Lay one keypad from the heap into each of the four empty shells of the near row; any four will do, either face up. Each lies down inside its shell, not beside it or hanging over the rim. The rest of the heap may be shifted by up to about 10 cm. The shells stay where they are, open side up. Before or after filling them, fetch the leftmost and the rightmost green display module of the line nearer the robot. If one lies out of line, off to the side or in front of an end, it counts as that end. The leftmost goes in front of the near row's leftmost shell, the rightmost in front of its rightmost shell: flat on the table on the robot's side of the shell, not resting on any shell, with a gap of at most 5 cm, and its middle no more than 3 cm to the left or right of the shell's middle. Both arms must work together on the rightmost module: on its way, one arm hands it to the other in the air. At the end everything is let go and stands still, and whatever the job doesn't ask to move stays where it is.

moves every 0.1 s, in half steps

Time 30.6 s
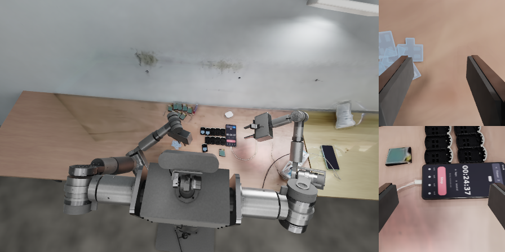C561 R588772389436576507512500599062e644757318 L493795380515599494586484452036e427762346

L413512515493452517495e455504510
L437518511497466512500e449500516
L457526512499482510500
L486528503
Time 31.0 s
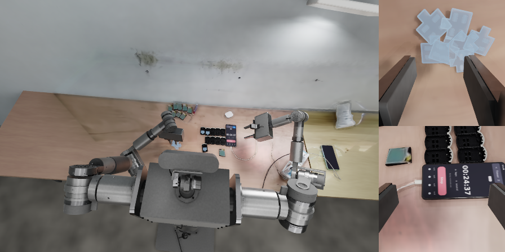C561 R588772389436576507512500599062e644757318 L478798382506600493597492479032e419763347

L496518498
L498506498e488498505
Le491496509
L496500502
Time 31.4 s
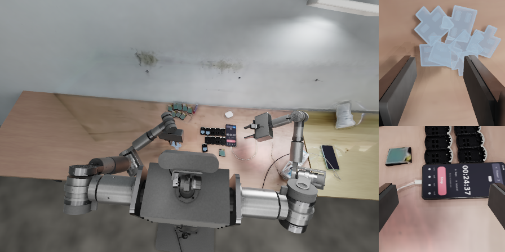C561 R588772389436576507512500599062e644757318 L478801382506600493597492479032e417763347

hold
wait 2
L498510502504500498500
L498520502510500497500
L496524498508498499500
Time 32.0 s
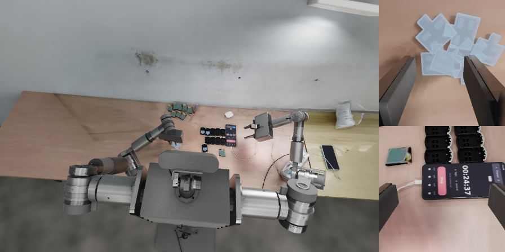C561 R588772389436576507512500599062e644757318 L478803383507600498597492479032e415765345

L496526496504500500500
L498516498
L498508498
L500502500500500500486
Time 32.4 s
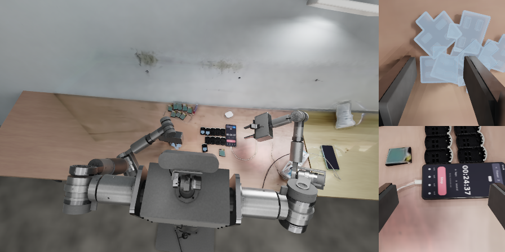C561 R588772389436576507512500599062e644757318 L478805383508600499597492479028e414766344

L500502500500500500486
L500502500500500500495
L500500500500500500495
L500500500500500500495
L500500500500500500505
L500488500
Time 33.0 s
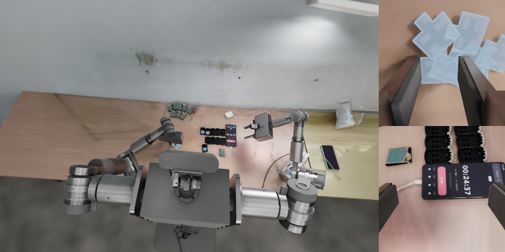C561 R588772389436576507512500599062e644757318 L478805382508600499597492479023e414766344

L500476500
L516460501502508496500
L532448503501518492500
L567464510505538486500
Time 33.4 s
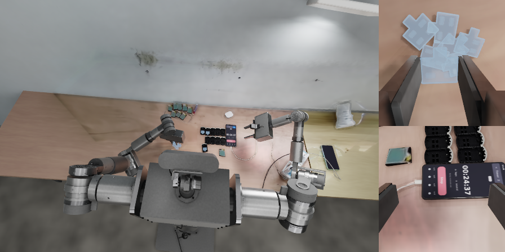C561 R588772389436576507512500599062e644757318 L482798383512599499594488468023e416763347

L596484514508554481500
L607494513512562479500
L618496516514568475500
L618498516518566476500
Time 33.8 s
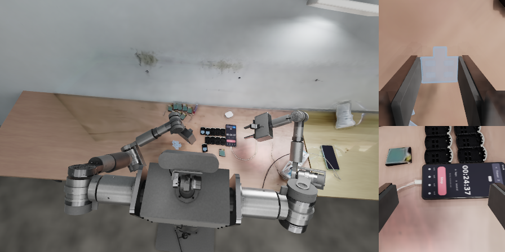C561 R588772389436576507512500599062e644757318 L507797386529596498564480426023e421757353

L618496516522564476500
L620496514524566476500
L620496514526564476500
L619500512528558478500e558476501
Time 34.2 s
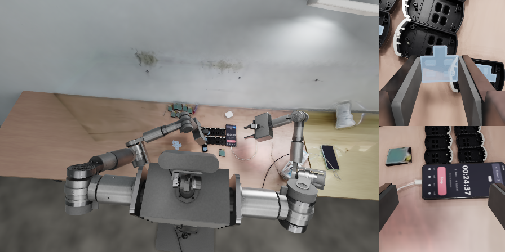C561 R588772389436576507512500599062e644757318 L530797388544590498521488403023e427751357

L619502512528554480500e568476494
L606512499515530487500
L588520495504508496500
L561516491
